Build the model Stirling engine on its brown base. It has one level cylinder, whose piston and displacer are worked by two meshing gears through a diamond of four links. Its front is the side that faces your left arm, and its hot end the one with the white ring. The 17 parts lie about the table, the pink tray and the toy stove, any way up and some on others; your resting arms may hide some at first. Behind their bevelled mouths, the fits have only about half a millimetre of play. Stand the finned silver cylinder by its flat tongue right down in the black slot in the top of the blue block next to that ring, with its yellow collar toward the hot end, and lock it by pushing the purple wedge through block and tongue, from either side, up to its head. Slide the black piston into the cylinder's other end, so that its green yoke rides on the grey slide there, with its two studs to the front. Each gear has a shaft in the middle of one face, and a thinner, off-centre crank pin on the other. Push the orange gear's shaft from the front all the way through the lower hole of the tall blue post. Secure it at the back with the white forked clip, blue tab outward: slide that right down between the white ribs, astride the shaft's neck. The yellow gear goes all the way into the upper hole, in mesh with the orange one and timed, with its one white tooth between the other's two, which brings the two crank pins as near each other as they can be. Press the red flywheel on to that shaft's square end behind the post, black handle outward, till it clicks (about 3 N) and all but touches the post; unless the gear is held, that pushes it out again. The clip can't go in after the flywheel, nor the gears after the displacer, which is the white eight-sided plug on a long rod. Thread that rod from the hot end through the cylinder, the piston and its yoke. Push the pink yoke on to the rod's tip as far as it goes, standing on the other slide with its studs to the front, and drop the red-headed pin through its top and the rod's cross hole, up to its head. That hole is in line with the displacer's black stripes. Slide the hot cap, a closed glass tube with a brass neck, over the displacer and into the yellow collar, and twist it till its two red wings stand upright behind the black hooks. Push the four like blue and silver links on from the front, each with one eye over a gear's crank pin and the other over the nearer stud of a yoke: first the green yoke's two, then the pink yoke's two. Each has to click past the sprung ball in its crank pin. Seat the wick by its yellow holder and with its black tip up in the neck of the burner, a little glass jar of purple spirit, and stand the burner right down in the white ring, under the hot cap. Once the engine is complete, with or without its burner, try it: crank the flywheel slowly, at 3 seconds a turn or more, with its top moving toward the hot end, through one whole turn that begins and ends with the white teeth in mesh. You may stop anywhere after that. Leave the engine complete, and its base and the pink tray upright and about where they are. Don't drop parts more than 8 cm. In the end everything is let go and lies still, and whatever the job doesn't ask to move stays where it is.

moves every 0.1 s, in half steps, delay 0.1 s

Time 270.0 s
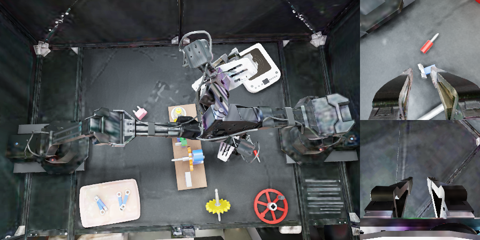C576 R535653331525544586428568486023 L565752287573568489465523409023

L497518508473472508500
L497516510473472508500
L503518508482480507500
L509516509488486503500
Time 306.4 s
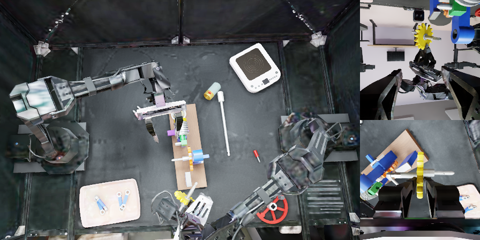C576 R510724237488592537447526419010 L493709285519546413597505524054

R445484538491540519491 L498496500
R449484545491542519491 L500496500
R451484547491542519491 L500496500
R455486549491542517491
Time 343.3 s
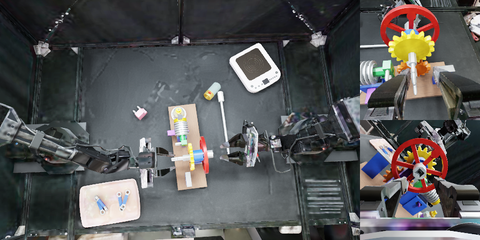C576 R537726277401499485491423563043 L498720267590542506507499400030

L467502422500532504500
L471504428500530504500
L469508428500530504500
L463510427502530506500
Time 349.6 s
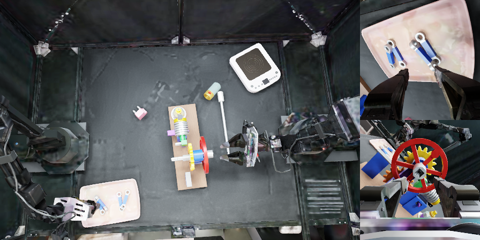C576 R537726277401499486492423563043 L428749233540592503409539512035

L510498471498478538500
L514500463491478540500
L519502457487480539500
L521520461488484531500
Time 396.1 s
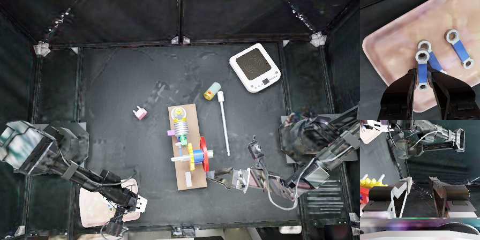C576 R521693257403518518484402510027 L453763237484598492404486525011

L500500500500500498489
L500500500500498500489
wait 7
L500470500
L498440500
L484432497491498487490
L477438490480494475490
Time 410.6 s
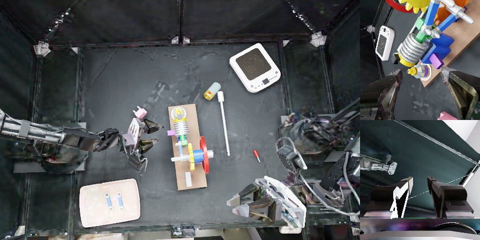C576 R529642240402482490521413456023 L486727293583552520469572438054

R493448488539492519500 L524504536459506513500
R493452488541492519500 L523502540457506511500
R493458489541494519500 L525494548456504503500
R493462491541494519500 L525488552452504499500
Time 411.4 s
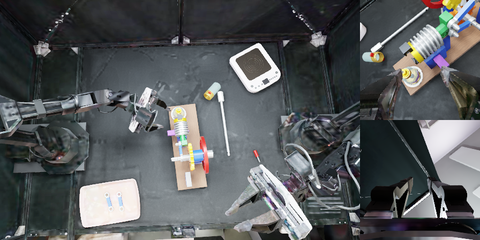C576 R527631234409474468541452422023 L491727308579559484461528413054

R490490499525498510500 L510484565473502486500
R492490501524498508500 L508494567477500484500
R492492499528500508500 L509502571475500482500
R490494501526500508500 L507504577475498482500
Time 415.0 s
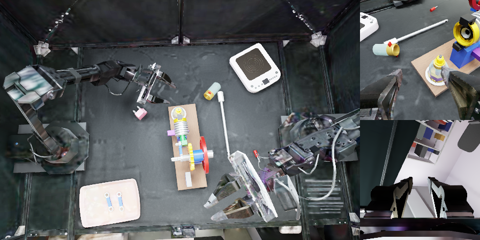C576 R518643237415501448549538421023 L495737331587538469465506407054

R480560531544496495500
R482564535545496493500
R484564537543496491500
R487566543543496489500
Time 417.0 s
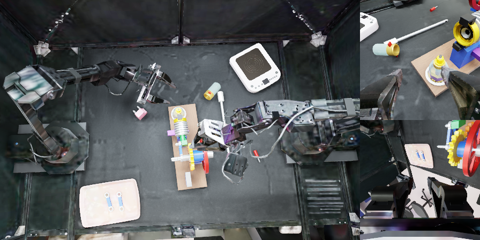C576 R513689276435571473576565489023 L495737331587538469465506407054

R520552555520496477500
R524552558520496475500
R528552560520496475500
R530550558520496475500
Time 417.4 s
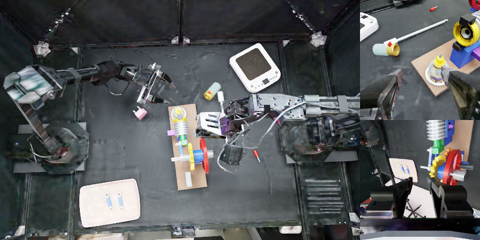C576 R516698286446582482584554499023 L495737331587538469465506407054

R532550560518498473500
R536554559516498471500
R536552559516498471500
R540552559514498471500
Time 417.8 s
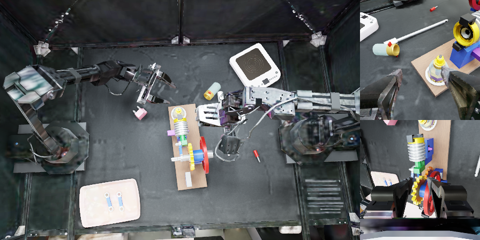C576 R521706297460591491591541506023 L495737331587538469465506407054

R544552559514498469500
R546552555512498469500
R548556555510498467500
R553558554510498465500
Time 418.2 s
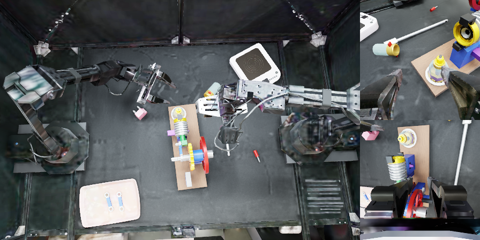C576 R527714307475597498596525510023 L495737331587538469465506407054

R553556552508498464500
R555558548506498464500
R555562548506498462500
R553560546506498464500
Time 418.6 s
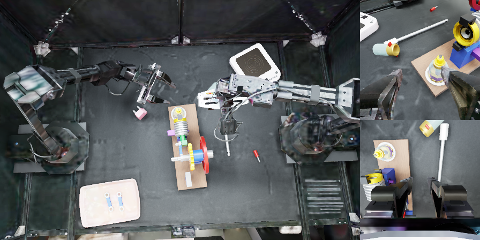C576 R533722317493600503599507511023 L495737331587538469465506407054

R550568537504498466500
R546576531502498466500
R544576527502498468500
R537556516502498476500
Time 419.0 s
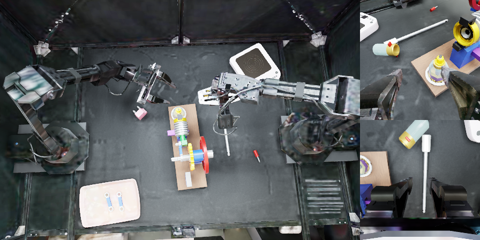C576 R539734324510599506599489512023 L495737331587538469465506407054

R526550506499500484500
R516548497499500488500
R514546495499498490500
R514538495499500490500
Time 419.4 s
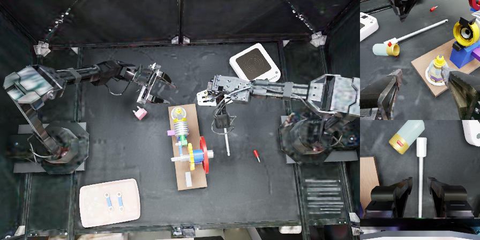C576 R541742326518598506598482512023 L495737331587538469465506407054

R514534493501500490500
R514528493501500492500
R514522493500500494500
R515522491499498492500
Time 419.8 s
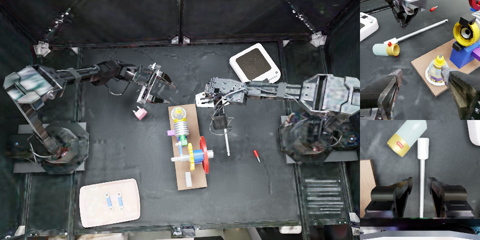C576 R540747326520598506597480511023 L495737331587538469465506407054

R517522491499498492500
R515522489501500492500
R515514491
R515510491
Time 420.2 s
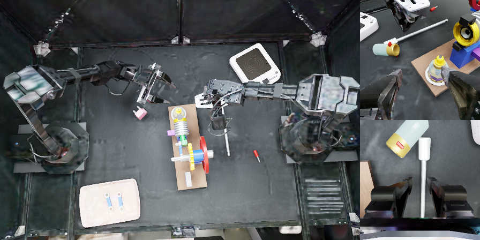C576 R540750326521598506597478511023 L495737331587538469465506407054

R517506491
R517504491
R517504491
R517504491
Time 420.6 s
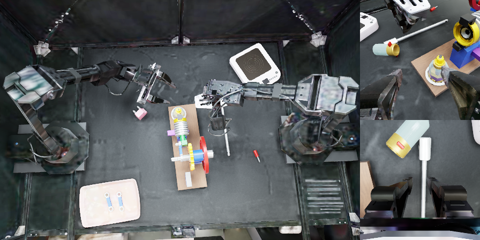C576 R540751326521597506597478511023 L495737331587538469465506407054

R512500493
R506498494
R504498498
hold
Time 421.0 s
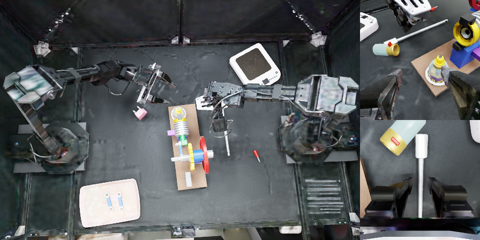C576 R542751325524597506596476511023 L495737331587538469465506407054

hold
R498496502
hold
hold
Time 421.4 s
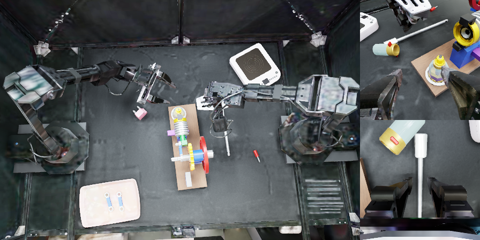C576 R542751325524597506596476511023 L495737331587538469465506407054

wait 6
R502516498498500506505
R508530497497500508505
R510526497
R512524501
R512526503
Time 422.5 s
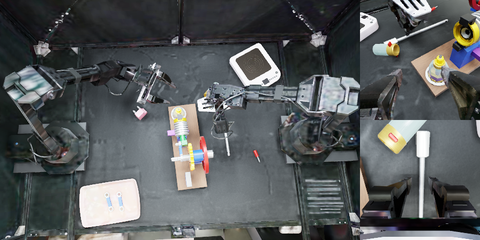C576 R543754324520598506597479512027 L495737331587538469465506407054

R512528503
R512528501
R512528503
R512528503
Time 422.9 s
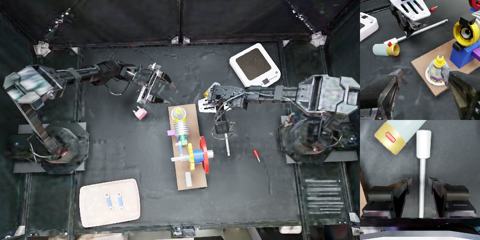C576 R543757324519598506597481512027 L495737331587538469465506407054

R512528503
R512526503
R512520503
R510516503
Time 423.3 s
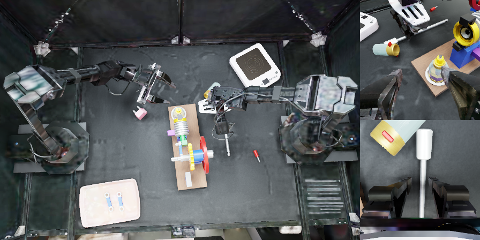C576 R544760324519598506597481512027 L495737331587538469465506407054

R510512503
R510512503
R510512503
R508510503
R508508501
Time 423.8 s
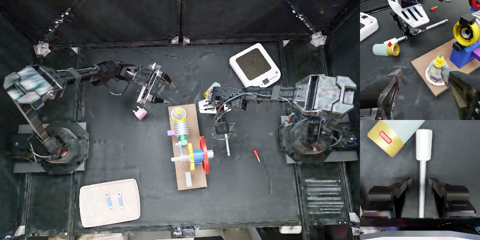C576 R544761324519598506597480512027 L495737331587538469465506407054

R504504500
R504504498
R502502500
hold
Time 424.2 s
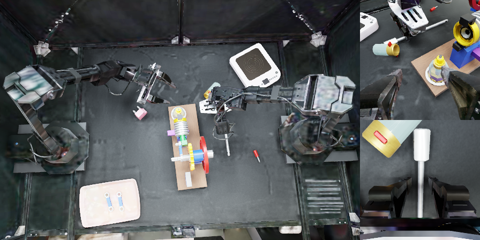C576 R545762324520598505597479512027 L495737331587538469465506407054

hold
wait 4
R498500500500500502473
R500500500500500502473
R500498500500500500486
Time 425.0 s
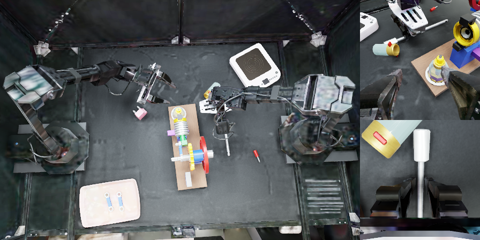C576 R545762324520598505597479512010 L495737331587538469465506407054

R500498500500500500495
R500500500500500500495
R500498500500500500495
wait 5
R498470500 L493506489486502503500
R500440500 L483510477470504504500
R514422499504502506495 L480512475464506504500
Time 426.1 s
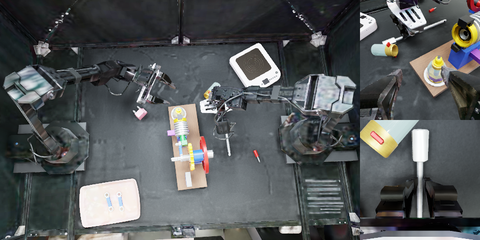C576 R546760324522598505597478511006 L495737330587537467464502407054

R528422496507504511495 L479514479466504504500
R540430495509504511495 L479512481470504504500
R533444516517510517495 L475512478466506506500
R522456537524514526495 L474510474459506507500
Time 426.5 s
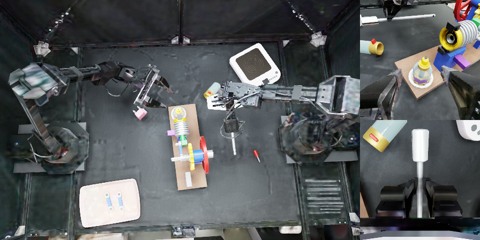C576 R550747324516598509598484508006 L492738326585530458461483409054

R504468558528514532495 L470508474455506507500
R491474572528514534495 L470508474455508507500
R479478577528514534495 L468506476455508507500
R475480577528514534495 L468504476455508509500
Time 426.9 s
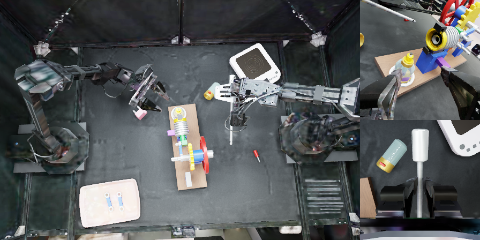C576 R551740334498597524600502498006 L488738321583521448459459419054

R483488551519508523495 L477504482472506506500
R479486551517504523495 L487504491486502503500
R470482558520506527495 L492504495
R475484548517504523495 L494506498
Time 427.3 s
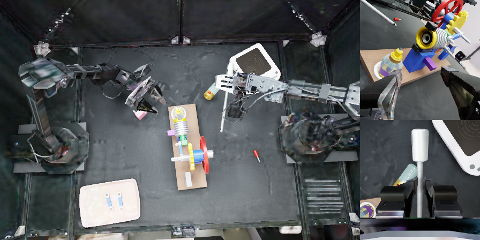C576 R547737345484592536598519494006 L486738319581515443458446427054

R471482550516502525495 L494506498
R464478558518502529495 L494506498
R471480548514502525495 L494504500
R469480548514500527495
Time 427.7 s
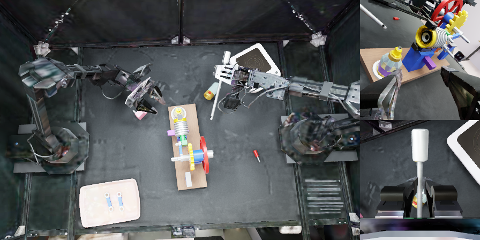C576 R542733354471584546593535494006 L485738319581514443458445428054

R460478554514498533495
R465482542512496525495
R463482542510494527495
R451478543512490533495
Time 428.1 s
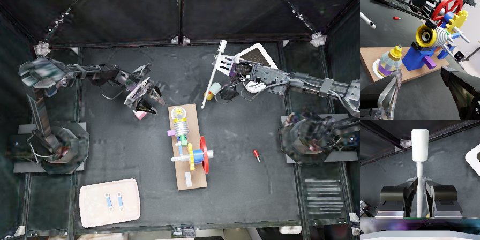C576 R536728363457574552586551498006 L485739319581514443458445428054

R464486534508492527495
R460484529506488526495
R450482527506484532495
R440478526503478538495
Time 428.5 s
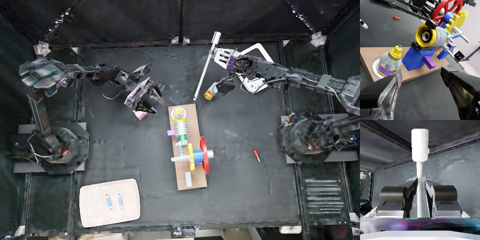C576 R529725369442562553576565506006 L485739319581514443458445428054

R439478520501474540495
R437480510497472540495
R440480504491470540495
R442488492488466535495
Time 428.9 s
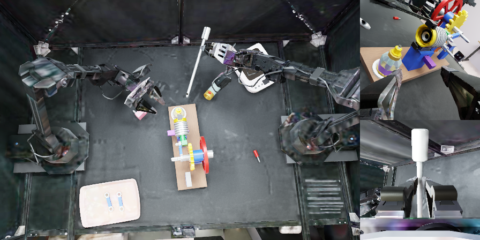C576 R520723372423548542558580515006 L485739319581514443458445428054

R449494485484464531495
R454502475480464527495
R458508467478464525495
R458514461476464523495
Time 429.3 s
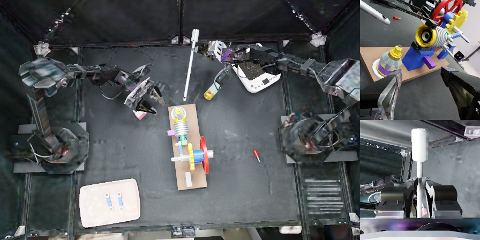C576 R513724369410537521541590516006 L485739319581514443458445428054

R457518457473464520495
R451522457475468516495
R452522465479476511495
R454520467483482509495
